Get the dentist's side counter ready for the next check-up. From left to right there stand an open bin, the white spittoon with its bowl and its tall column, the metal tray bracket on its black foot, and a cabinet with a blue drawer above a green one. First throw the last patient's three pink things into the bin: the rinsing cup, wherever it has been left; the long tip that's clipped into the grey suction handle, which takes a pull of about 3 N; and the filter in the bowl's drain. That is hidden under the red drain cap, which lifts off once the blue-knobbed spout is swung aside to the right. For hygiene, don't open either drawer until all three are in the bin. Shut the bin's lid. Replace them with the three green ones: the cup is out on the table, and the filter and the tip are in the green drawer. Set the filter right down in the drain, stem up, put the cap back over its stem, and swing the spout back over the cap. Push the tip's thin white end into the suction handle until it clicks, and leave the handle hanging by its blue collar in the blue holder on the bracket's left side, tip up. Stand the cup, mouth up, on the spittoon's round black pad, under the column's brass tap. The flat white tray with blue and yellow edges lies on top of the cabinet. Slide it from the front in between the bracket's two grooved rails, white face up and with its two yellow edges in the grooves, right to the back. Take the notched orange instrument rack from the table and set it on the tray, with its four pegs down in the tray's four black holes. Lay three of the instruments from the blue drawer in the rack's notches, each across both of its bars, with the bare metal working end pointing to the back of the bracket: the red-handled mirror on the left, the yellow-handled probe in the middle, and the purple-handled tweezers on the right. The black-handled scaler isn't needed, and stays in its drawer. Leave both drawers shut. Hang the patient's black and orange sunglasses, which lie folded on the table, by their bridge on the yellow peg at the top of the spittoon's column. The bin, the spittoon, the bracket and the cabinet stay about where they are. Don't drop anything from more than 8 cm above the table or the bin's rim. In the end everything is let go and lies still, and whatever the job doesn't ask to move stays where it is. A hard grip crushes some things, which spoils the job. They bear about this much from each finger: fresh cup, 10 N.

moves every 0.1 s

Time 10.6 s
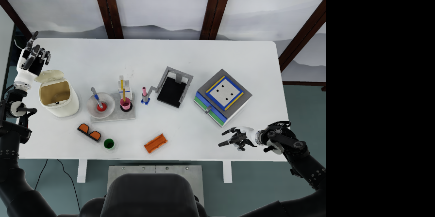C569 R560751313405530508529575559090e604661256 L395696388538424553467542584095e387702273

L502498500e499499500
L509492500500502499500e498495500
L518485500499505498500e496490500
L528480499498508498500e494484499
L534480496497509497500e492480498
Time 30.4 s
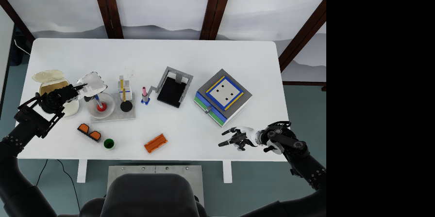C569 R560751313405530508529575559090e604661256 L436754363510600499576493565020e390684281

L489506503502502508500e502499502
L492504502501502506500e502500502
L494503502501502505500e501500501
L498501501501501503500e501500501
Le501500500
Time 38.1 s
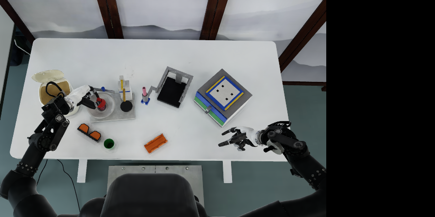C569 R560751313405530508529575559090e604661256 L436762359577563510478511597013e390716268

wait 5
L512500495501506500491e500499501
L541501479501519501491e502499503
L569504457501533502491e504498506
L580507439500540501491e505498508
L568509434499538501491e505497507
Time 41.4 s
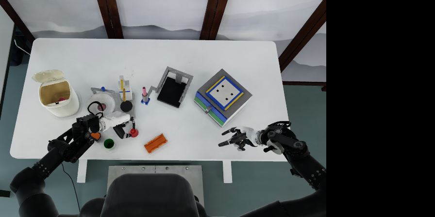C569 R560751313405530508529575559090e604661256 L470782330569563463539510591025e396721269

L499504498499500502509
L499504498499500501507
L499504498500500501507
L498504498500500501507
L498497499499500501506
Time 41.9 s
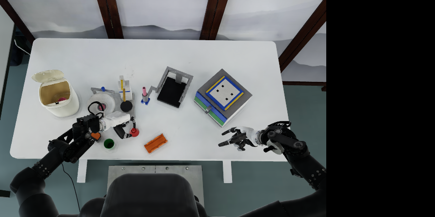C569 R560751313405530508529575559090e604661256 L470782330569563463539510591029e396720269

L498490500
L499485502
L502481503
L501484502501500500481
L500486502501500500481
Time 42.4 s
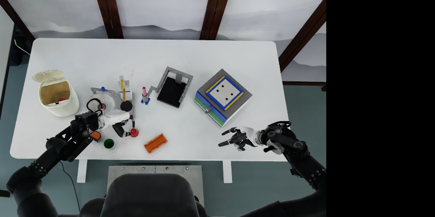C569 R560751313405530508529575559090e604661256 L470776330568563463539512591021e394718270

L500492501500500500490
L501496502
L500498501
hold
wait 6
L494495505503499504500e495490503
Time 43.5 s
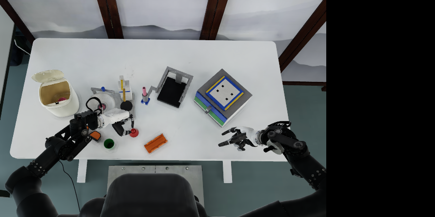C569 R560751313405530508529575559090e604661256 L470774331567564463539512591016e393716270

L478484513508497511500e484469508
L463477515510494516500e476452508
L463482510507493514500e480458503
L480493502503497507500e490480500
L495499499
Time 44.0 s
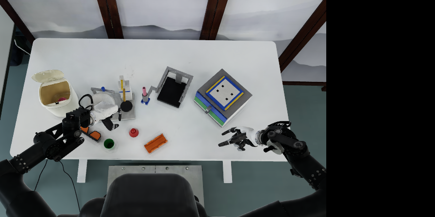C569 R560751313405530508529575559090e604661256 L458766335557578476530508595016e386702273

hold
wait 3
L489504515501493502500e502496504
L462507547505478507500e507486513
L436503569509467512500e511478519
L440497556508472511500e510480516
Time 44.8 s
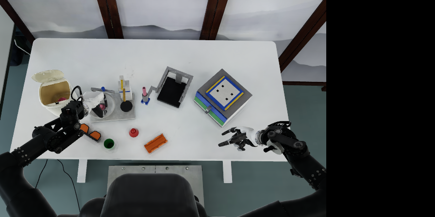C569 R560751313405530508529575559090e604661256 L440768354553585501497501600016e388697277

L471496525504488506500e505490508
L495500505
hold
hold
hold
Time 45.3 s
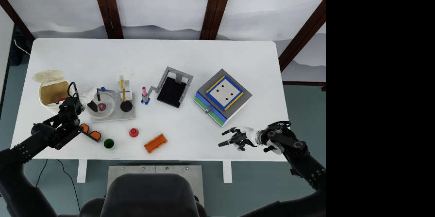C569 R560751313405530508529575559090e604661256 L436767358550587506490499600016e390695279

L501507499500500500518
L501514499500500500518
L501519499499500500509
L501519499
L501516499
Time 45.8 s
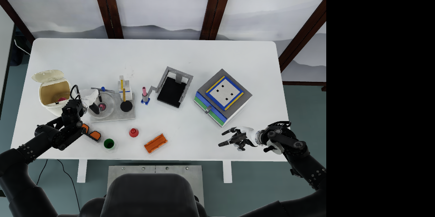C569 R560751313405530508529575559090e604661256 L436774358549587506490499600026e391698279

L500513499
L500508500
L500504500
L501501500500500500471
L501501500500500500471
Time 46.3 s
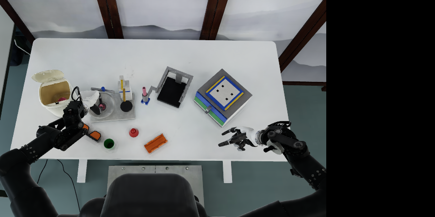C569 R560751313405530508529575559090e604661256 L436777358549587505490499600008e392699280

L500501500500500500493
hold
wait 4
L500491500e498489501
L500481500e495483501
L500475500
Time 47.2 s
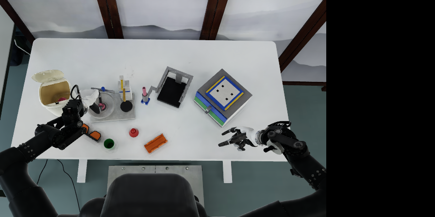C569 R560751313405530508529575559090e604661256 L436772358549587505490500600008e391696280

L499476500
L499485501
L500493502
hold
hold
L498489504502500495496e493500494
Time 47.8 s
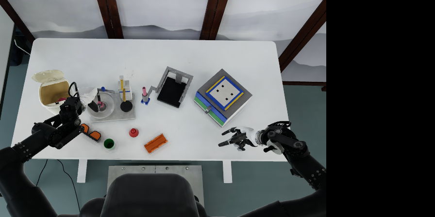C569 R560751313405530508529575559090e604661256 L436767358550586505491499600008e389693279

L490466511506500487496e481499482
L479446515510500484496e474497472
L477450512510499488496e478496476
L487476505505499495496e490498488
L496496500
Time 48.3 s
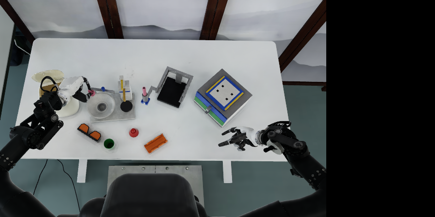C569 R560751313405530508529575559090e604661256 L430749362565575515490489599008e381692270

hold
hold
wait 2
L497499502501500498496e499502498
L488498505503498494496e496508492
L472498509506495489496e493514485
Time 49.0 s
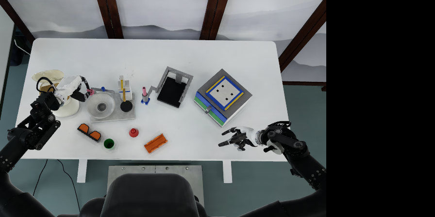C569 R560751313405530508529575559090e604661256 L427748364570569518488487598008e380694268

L456498509508492487496e490518478
L440498506510491488496e489519473
L432497500511491490496e490517471
L431498493510490494496e491512472
L442498490508492497496e493508476
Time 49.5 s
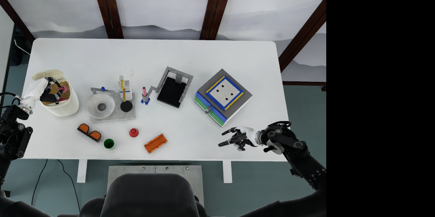C569 R560751313405530508529575559090e604661256 L398746364576551539472473592008e376702256

L462499491505495499496e496505485
L484499496502498500496e498502494
L497500499
hold
hold
hold
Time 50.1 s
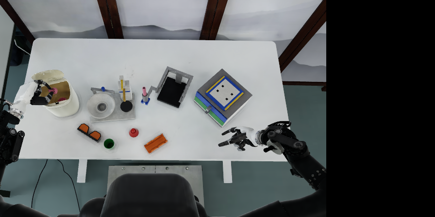C569 R560751313405530508529575559090e604661256 L392746362576550542469470590008e375703252

L499500501500500500531
L499500501500500500531
L501500501500500499520
L501500500500500499505
hold
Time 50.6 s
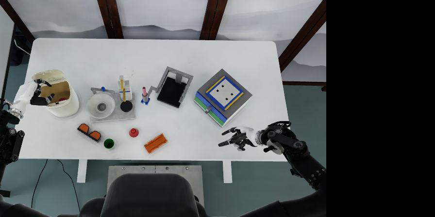C569 R560751313405530508529575559090e604661256 L392746363576550542469470590028e375703253

hold
hold
L499497500
L498493501
L498482501
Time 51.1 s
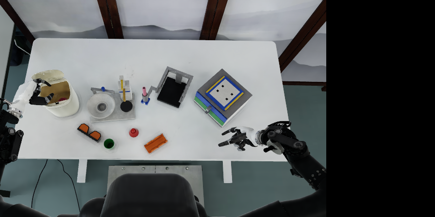C569 R560751313405530508529575559090e604661256 L391744363576549542469471590028e375702252

L499473501
L499469501
L500470500
L500469500
L499469500
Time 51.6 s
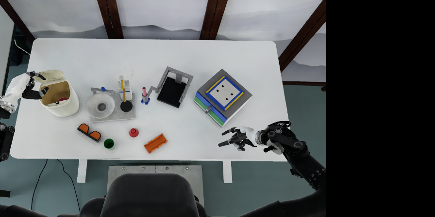C569 R560751313405530508529575559090e604661256 L391730363576549542469471590028e372696251

L499469501
L499470501
L500481500
L500493500
hold
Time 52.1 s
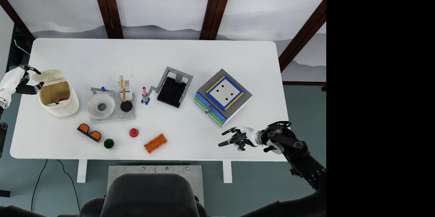C569 R560751313405530508529575559090e604661257 L391721363576549543469470590028e371692250

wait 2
R498503503501498498500e499501504
R492509513506492492500e495504515
R481516525511485486500e489508528
R463518534516480485500e484515538
R444516538521478488500e480523542
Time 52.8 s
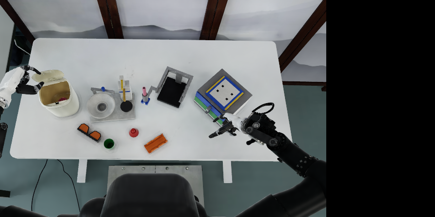C569 R550754327412548497526553581090e600665267 L391721363576549543469470590028e371692250

R428511536523479493500e478529540
R421504527521483499500e478531535
R428499517517487504500e480529526
R452499506509492504500e487520515
R480502500503497502500e494509506
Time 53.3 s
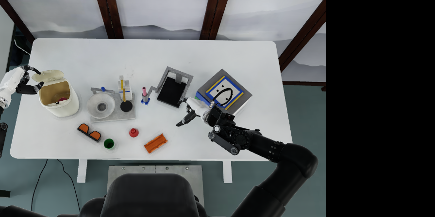C569 R519753339413550493506524597090e591677280 L391721363576549543469470590028e371692250

R497503499
hold
hold
hold
R493502506502500500500e496506504
R474502524509500503500e485522513
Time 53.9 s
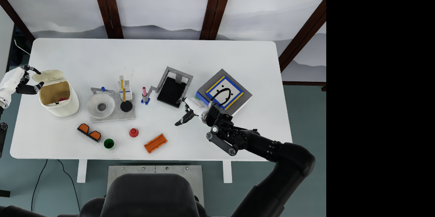C569 R517753343413549496506519598090e589680281 L391721363576549543469470590028e371692250

R452502540515502507500e473541520
R441506539515505511500e464554519
R446510528511507512500e464554512
R464511514505505509500e474539504
R483509502500502504500e488518501
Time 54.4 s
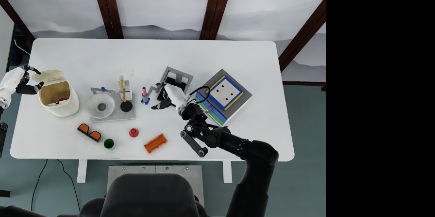C569 R495753359407534513513499599090e576699288 L391721363576549543469470590028e371692250

R496504499
hold
hold
hold
R499500501500500500460
R497500501500500500460
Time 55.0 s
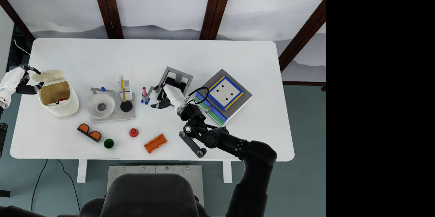C569 R495754358407534513514500599059e575700288 L391721363576549543469470590029e371692250

R496500501500500500466
R496500501501500500484
R496499501501500500494
R496500501
R495500501500500500518
